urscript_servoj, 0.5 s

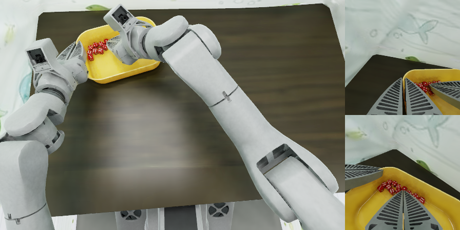R joints -38 4 -37 -80 -1 -60 24, 620 200 34, 45 57 -69, 79 -62 0, 0. L joints 81 4 -9 -126 -22 57 11, 600 291 53, 85 4 -52, 14 -98 15, 5. Camera 228 38 640, 26 -3 -97, -2 -100 3
servoj([-0.6620, 0.0768, -0.6513, -1.3947, -0.0094, -1.0443, 0.4119]) # right
rq_move(255) # right
servoj([1.4141, 0.0709, -0.1625, -2.1988, -0.3924, 0.9864, 0.1873]) # left
rq_move(244) # left

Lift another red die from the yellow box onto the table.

servoj([-0.7076, -0.0188, -0.6624, -1.5907, 0.0379, -1.1644, 0.4103]) # right
rq_move(183) # right
rq_move(253) # left
